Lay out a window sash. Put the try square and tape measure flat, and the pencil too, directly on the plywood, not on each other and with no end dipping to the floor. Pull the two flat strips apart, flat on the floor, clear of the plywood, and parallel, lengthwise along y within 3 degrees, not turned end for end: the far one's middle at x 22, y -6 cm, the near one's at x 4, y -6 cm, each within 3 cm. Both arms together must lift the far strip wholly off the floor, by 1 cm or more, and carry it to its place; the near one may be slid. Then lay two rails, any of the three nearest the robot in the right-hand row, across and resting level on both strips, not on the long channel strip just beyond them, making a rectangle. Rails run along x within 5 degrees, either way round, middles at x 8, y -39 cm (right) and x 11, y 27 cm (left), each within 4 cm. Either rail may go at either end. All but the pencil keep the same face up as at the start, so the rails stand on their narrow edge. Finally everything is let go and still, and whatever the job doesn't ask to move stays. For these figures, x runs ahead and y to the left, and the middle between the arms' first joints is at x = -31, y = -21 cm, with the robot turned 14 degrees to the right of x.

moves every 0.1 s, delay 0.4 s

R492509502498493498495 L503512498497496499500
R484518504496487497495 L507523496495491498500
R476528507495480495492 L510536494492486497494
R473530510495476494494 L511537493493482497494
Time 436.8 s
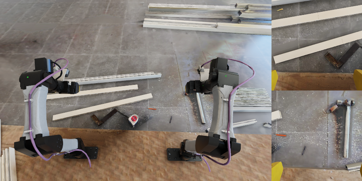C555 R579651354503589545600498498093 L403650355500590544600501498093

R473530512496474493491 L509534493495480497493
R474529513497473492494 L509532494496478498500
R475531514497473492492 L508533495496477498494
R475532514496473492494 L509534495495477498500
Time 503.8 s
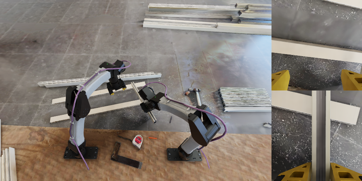C555 R511704357487591539589494545018 L467691379506600508590491543062

R471501498500492505490 L503514500495492504500
R480500501500496504490 L499523501493496506500
R482500502499497504490 L497523500493498506500
R482500502499497504490 L498515501496499504500
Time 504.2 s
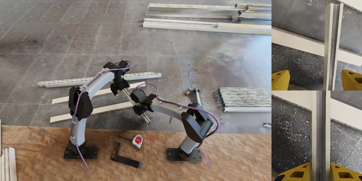C555 R498705353481591536582495557018 L473690378507599508582490557062

R483501501499497504490 L498506502498499503500
R486502499499497503490 L499502502
R490501498500498503490 L499503502
R493499500 L499503502
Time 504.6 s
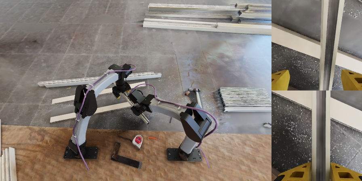C555 R496705353479591536580495559018 L474700378502600499580499561062

R496498501 L498505503
L498508503
L498510503
L499507503
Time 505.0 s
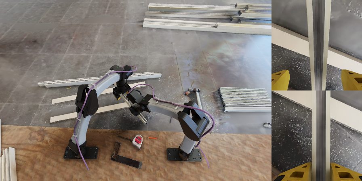C555 R493705353476591534579498561018 L474703378500600497579502561062

L500504504
L500501504
L499500504
L499500503
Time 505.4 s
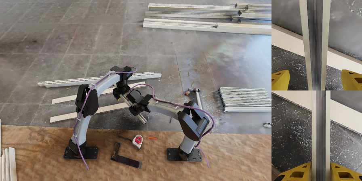C555 R492705353475590535579498561018 L473705377500600496579502561062

L499501503
L499500502
L499500502
hold
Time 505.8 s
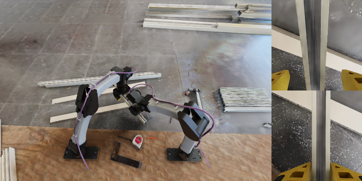C555 R492705353475590535579498561018 L474705378500600497579502561062

hold
L499500501500500500460
L499500501500500500460
L499500501500500500460
L500500500500501500478
L500500500500501500483
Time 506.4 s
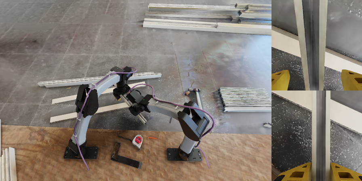C555 R492705353475590535579498561018 L474705378501600497579501561053

L500500500500501500483
L500500500500501500483
R501500500500500500534
R501500500500500500534
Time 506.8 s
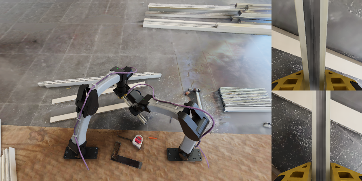C555 R492705353475590535579498561018 L474706378501600497579501561018

R501500500500500499527
R502501499
R502501499 L500498500
R503503498
R503503498 L500498500
R506490493
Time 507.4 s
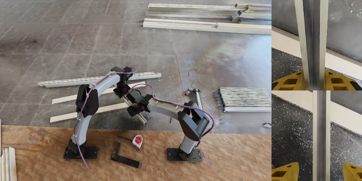C555 R492705353474590535579498561051 L474706378500600497579502561018

R510478488
R518466487499502499500
R526456489499505500500
R524463492499505500500
R532479502498510499500
R541495512497514497500
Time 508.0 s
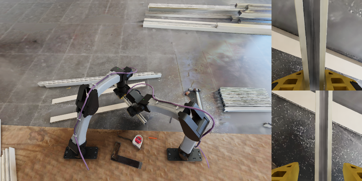C555 R492703352475590535579498562051 L474706378500600497579502561018

R549503520496519496500 L492498500
R550503522497520497500 L484498501500501500490
R548503522498519498500 L475498500500502500490
R548503521498519498500 L469492503502503499490
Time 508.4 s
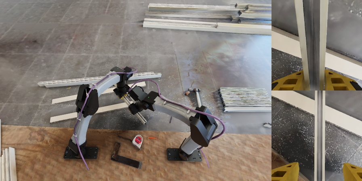C555 R495692352473589537580499559051 L474706378500600497579502561018

R548504520498519499500 L467485506504503498490
R547505519498520499500 L468480507506504497490
R547506518498520499500 L469481507506504497490
R547506518498519499500 L468484505505505497490
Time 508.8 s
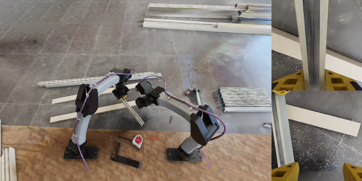C555 R507692361482590540590499544051 L469710376498600493580506559018

R548507518498519499500 L468486505504505498490
R548508518497519499500 L468487505504505498490
R547509518497519499500 L469486504504505498490
R546509518497519499500 L468486503505505498490
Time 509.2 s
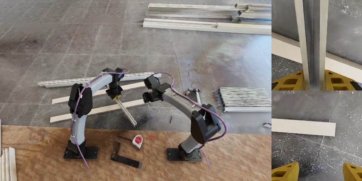C555 R520692369489589543596499527051 L459709377499600493582505557018

R546508517498519499500 L468486503505505498490
R547507516498519499500 L468486504505505499490
R547506515499519499500 L468487504504505499490
R548506515499519499500 L468488504504505499490
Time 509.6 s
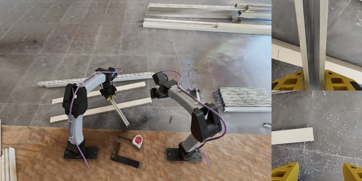C555 R533693375497590544600499509051 L449709377499600493584505554018

R548506514499518499500 L467488502504505499490
R549506514499518500500 L467488502504505499490
R549506512499518500500 L468487502504505499490
R549506511499518500500 L468487503504505499490
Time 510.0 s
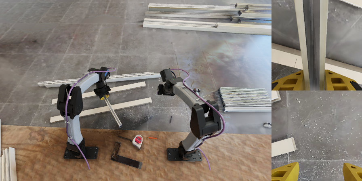C555 R546694381505590543600498492051 L439708377500600494586503551018

R549506509499518500500 L468488502504506499490
R549506508499518500500 L467488501504506500490
R550507505499518500500 L467488501504506500490
R550507504499518500500 L468488501504505500490
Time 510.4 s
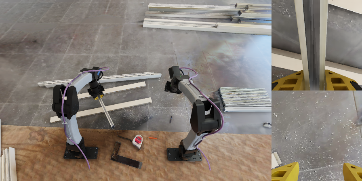C555 R560695386512590541597498475051 L428708378500600494587503548018

R551507502499518500500 L467489501504505500490
R551507501499517499500 L467489501504505500490
R551507499498517499500 L467489500504505500490
R551507498498517500500 L467488501504506500490
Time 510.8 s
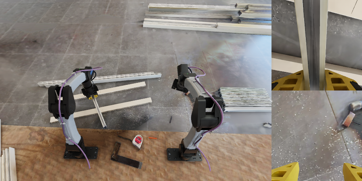C555 R574696389518590539592499460051 L418708378501600494589502545018

R551507497498517500500 L467488501503506500490
R551508494498517500500 L467488501503506500490
R550510491497517500500 L468488502503506501490
R549510490497517501500 L468488504503505501490
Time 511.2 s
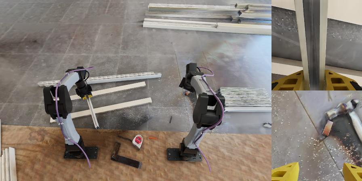C555 R588696391525590536584499446051 L408708378501600494591501542018

R549510488497517501500 L467487505503505501490
R549510486496516501500 L466489505503505501490
R548511483496516501500 L466492502501505500490
R548512482495516501500 L467496500499505500490
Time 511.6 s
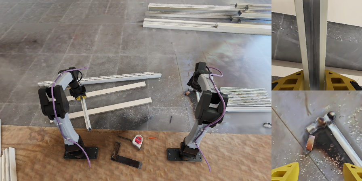C555 R603697392530589533575499434051 L398707377501600495592501538018

R547513479495516502500 L467498500499506500490
R546513478495517502500 L468499499498506500490
R545513475495517502500 L468498499498506500490
R544513474495516503500 L468497500498505500490
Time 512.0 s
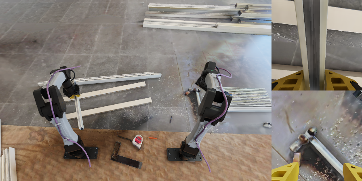C555 R618697391535589530565500424051 L387705378500600499594500535018

R544514472495516503500 L467498499498505500490
R544514471495516503500 L467498497497505499490
R542515470495516503496 L467499497497505499490
R541515469495516503500 L468499497497505499490
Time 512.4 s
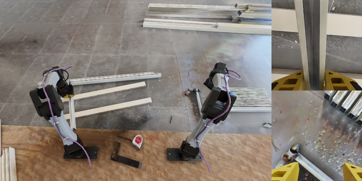C555 R632698388539589525553501415051 L377705379500600500595500531018

R540515468495515503495 L469499496497505499490
R540515467495515504500 L470499496497505499490
R540515466494516504500 L471505496497504499490
R539515466495516504500 L473511495497504499490
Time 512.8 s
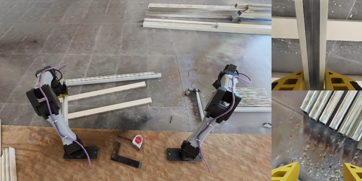C555 R646698384542589520541501409049 L366705380500600500596500527018

R538516465494516504500 L480520495497503499490
R537517464494515505500 L485525496498502499490
R537518464495515505500 L489525499
R535519464495515505500 L492525500
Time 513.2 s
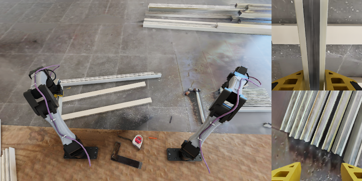C555 R660699378545588514528501404046 L356705380500600500597500524018

R522518469494512505500 L494520499
R518520472494510505495 L495518499
R514522475495509506495 L495515499
R516523476495509506500 L495515498
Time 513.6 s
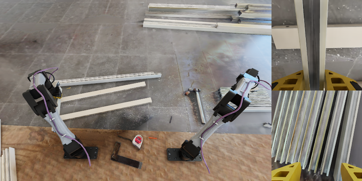C555 R674700373546588509516502401046 L352711379500600499598500521018

R513523475495508506500 L496514497
R508525476495507506500 L496514496
R503526479495505505500 L497514496
R503525482496504505500 L497513496
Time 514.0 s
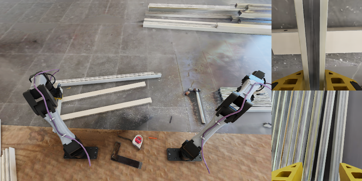C555 R681701369547588505508502400041 L352714379500600499598500521018

R503527483496504505500 L497513496
R504529482496504505500 L497513496
R505531483496503504500 L497513496
R505532484496503504500 L497513496
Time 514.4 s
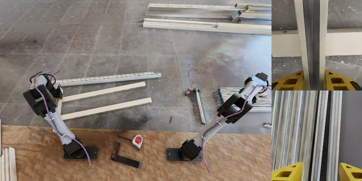C555 R684703367546589503505501400041 L352715379500600500598500521018

R505529485496503504500 L497512496
R505525487497503503500 L497511496
R504522487497503503500 L497510496
R504519487497503503500 L498509496
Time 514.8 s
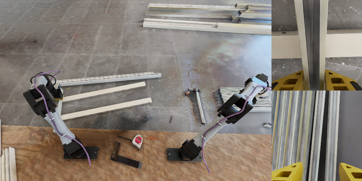C555 R685706365545589502504500400041 L352717379500600500598500521018

R503519487497502503500 L498508496
R503519487497502503500 L499505497
R503517488497502503500 L500503500
R501513492498501502500
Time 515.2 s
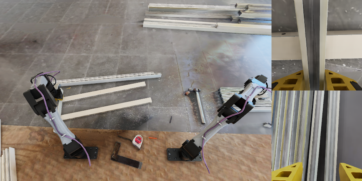C555 R685707365545589502504500400041 L351718379500600499598501521018

R499507497
hold
R500496502
R501495502
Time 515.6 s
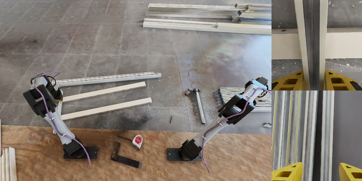C555 R686711362543590499502498400041 L351719378500600497598501522018

R500495502
R500496502
R500496502
R500496502
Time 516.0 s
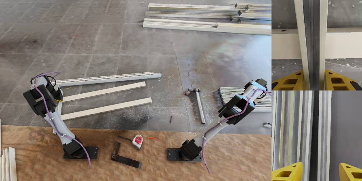C555 R686713361542591498501497400041 L351719378500600497598501522018

R500496502
R500496501
R500496501
R500496500
R491497499
R482499497500501499500
R474498496
R477487501502501497500
R483478506505502494500
R490477507506503494500
R491482504505503495495
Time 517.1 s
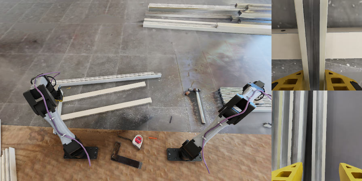C555 R682718358539592495502494400041 L351719378500600497598501522018

R491486503504503496495
R489489502503503497500
R489488503503502498500
R490486503503502497500
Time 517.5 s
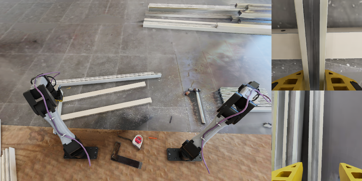C555 R676717358540592496502494400040 L351719378500600497598501522018

R490486503503502497500
R492486502503502497500
R495486503503502497500
R497486503503502497500
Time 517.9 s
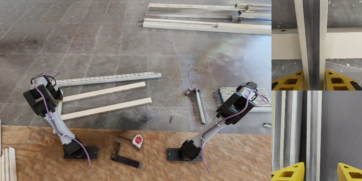C555 R673717358540591495502494400037 L351719378500600497598501522018

R498487503503502498500
R497487503503502498500
R497487503503502498500
R497488503503502498500
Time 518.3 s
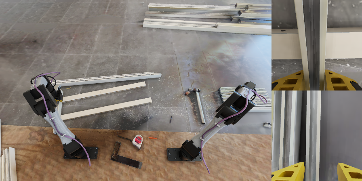C555 R672717357541591495501494400037 L351719378500600497598501522018

R498492502
R499498501
R499502499
R499504499
